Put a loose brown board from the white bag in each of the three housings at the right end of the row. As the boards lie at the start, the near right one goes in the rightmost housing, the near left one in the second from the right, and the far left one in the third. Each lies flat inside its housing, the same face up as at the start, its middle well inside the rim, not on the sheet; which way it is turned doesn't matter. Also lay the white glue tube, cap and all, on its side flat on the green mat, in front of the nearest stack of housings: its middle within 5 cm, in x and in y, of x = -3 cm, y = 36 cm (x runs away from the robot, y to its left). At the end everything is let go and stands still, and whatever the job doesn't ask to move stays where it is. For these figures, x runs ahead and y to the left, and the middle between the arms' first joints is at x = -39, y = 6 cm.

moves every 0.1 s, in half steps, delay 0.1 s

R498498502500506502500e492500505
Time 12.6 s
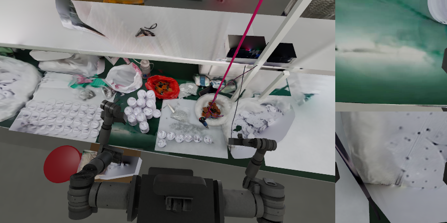C566 R621806324502596526600500492080e625794256 L414804358502600500600498492080e401781301

R489492513501522510500e473502518 L502504494
R479486521501542520500e446500532 L502504494
R465484524500556530500e421498543 L500504496
R450484525494568538500e399492553
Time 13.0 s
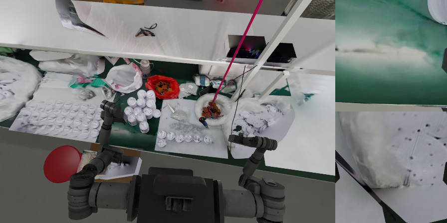C566 R620805326499597525595509469080e619794259 L414804358502600500600498492080e401781301

R437486520489576545500e389484555
R421486515483578549500e381474554
R408488506475574550500e379466550
R400488500471566546500e385460544
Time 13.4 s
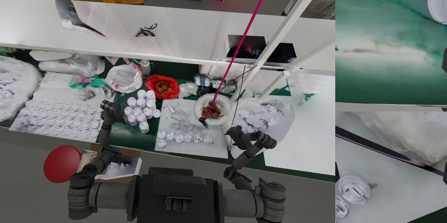C566 R608804328481596518554526420080e597790270 L414804358502600500600498492080e401781301

R401486494469556542500e398458535
R407484492470546536500e411458526
R425486493478532527500e433466516
R454490497487516515500e460480509
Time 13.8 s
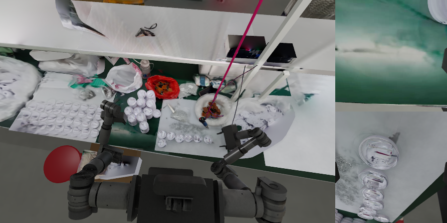C566 R590802325459591508510513401080e578783276 L414804358502600500600498492080e401781301

R480492501494506506500e484490505
R496494504
R498496504
R498498502
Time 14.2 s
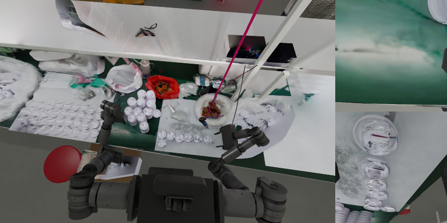C566 R585801325455589506505509400080e574780278 L414804358502600500600498492080e401781301

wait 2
R503502512502500498500e498498504
R510510537502502494500e499492512
R516520569503502488500e498484524
R520526597505500482500e494474534
R521528615507498478500e495468542
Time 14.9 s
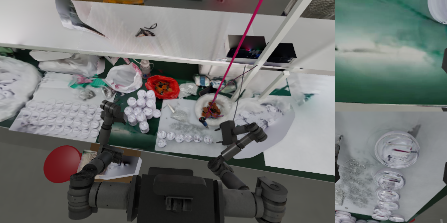C566 R589805336462592508504510401080e574778281 L414804358502600500600498492080e401781301

R522524629510494475500e495462546
R519520633510492473500e495458548
R514512627512490471500e495458544
R506506618512488473500e494460538
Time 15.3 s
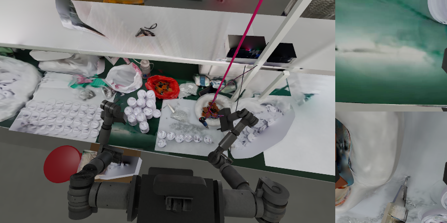C566 R594811362481597514510516402080e572771290 L414804358502600500600498492080e401781301

R503498604512490475500e494464534
R499492578511492481500e496472524
R497492546507494490500e497482516
R497496518e498492506
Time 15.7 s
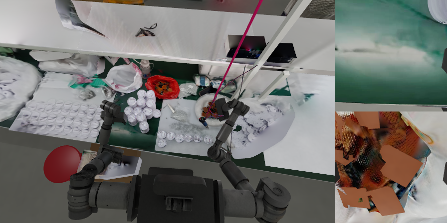C566 R595811382496598521520522404080e571764296 L414804358502600500600498492080e401781301

hold
hold
hold
hold
R500500500501458490460
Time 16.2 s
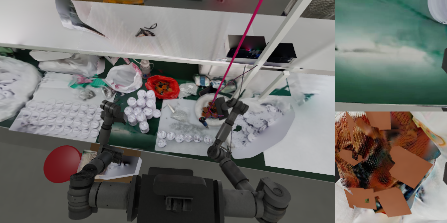C566 R595811383496598522521522405080e572764297 L414804358502600500600498492080e401781301

R500500500503418480460
R506502500503410478477e562534498
R506504500503408478493e572536499
R518506497502410474500
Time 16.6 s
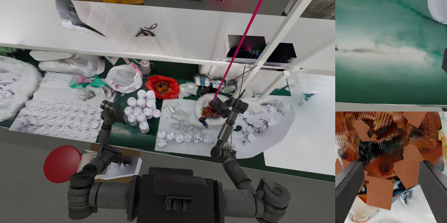C566 R593810384495597523573519434041e578768297 L414804358502600500600498492080e401781301

R514502499502412476500
R508502499501450488500
R508502499500492498500
hold
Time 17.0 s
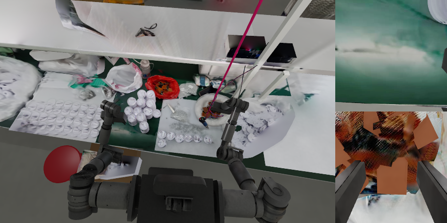C566 R595810384496597522597509476039e586771297 L414804358502600500600498492080e401781301

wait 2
R502508504e486494503
R503530508496502506500e458478505
R490554501491502511500e440466508
R479552491491500511500e450472503
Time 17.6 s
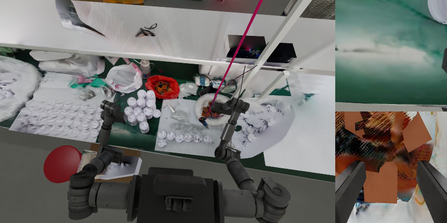C566 R597818384495598518596510474039e582769297 L414804358502600500600498492080e401781301

R480522495496498506500e474486502
R490504497
R496502498
hold
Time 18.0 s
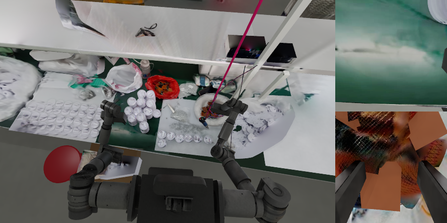C566 R595819384493598518596512474039e577766298 L414804358502600500600498492080e401781301

hold
R498492500
R500482500
R498478502498500494500
R496480504497500486500e516504505
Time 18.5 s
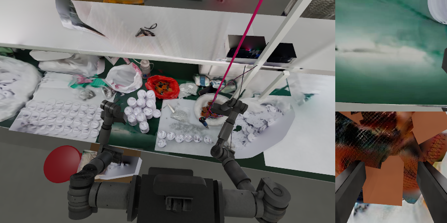C566 R595818383493598516596511475039e577766298 L414804358502600500600498492080e401781301

R492478507499500484500e520506505
R504480504497500480500
R500488504497500490500
R498494504
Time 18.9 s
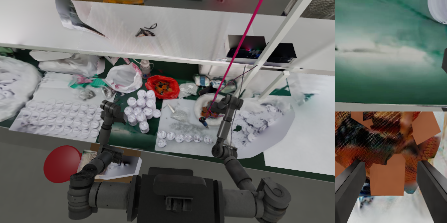C566 R594814384504599514597500475039e578765299 L414804358502600500600498492080e401781301

hold
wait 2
R500504504502502500500e486494499
R499518508e456478497
R486536501e436464496
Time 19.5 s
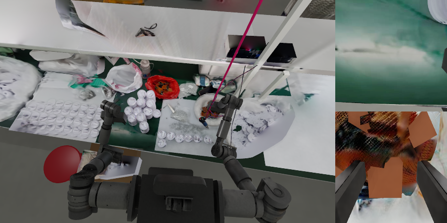C566 R595816385506599515596498473039e575763299 L414804358502600500600498492080e401781301

R476536494496500504500e444468496
R478518493e474484498
R490504499
hold
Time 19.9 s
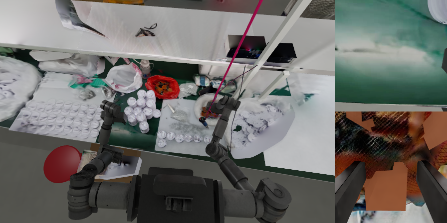C566 R593819385504599514596500473039e568759299 L414804358502600500600498492080e401781301

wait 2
R500490500500498500505
R500482500500498500505
R494482502
R488486503e522518499
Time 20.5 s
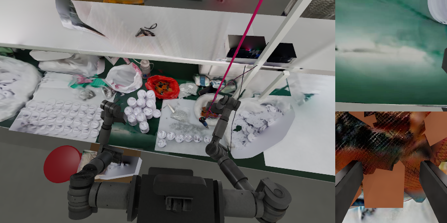C566 R592818384504599513597500474043e568759299 L414804358502600500600498492080e401781301

R490492503e524520498
R510498501
R504500500
hold
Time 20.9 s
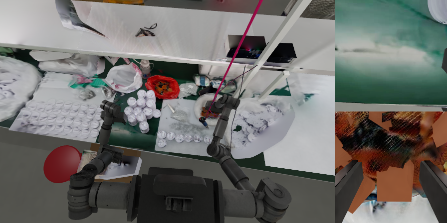C566 R590816385503599514597500475043e570760299 L414804358502600500600498492080e401781301

hold
hold
hold
R500500500500500500495
R500500500500500500495
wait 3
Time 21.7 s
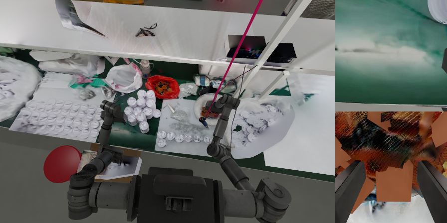C566 R590816385503599514597500475039e571759300 L414804358502600500600498492080e401781301

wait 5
R496500504500498500500e502498502
R487500515496488500500e509486515
R474498526492478501500e518472531
R464492534492470501500e525460540
R462488535490464501500e527450546
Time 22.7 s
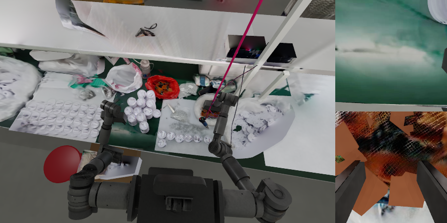C566 R585817388501600509599500489039e574755305 L414804358502600500600498492080e401781301

R464486528488464503500e529446546
R467482522490468503500e529446540
R475482514494474500500e522458529
R485486509496484500500e513472519
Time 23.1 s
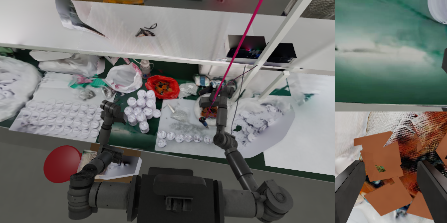C566 R578815392499600502599501510039e578747312 L414804358502600500600498492080e401781301

R496492504498494500500e507486510
hold
hold
hold
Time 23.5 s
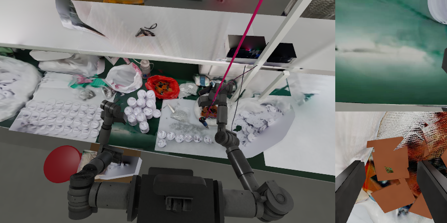C566 R577813393498600500599502515039e580744314 L414804358502600500600498492080e401781301

hold
R500516502500492498500e502494504
R498542504498478498500e507484508
R490544503496476498500e509480509
R490518499498490500500e504490506
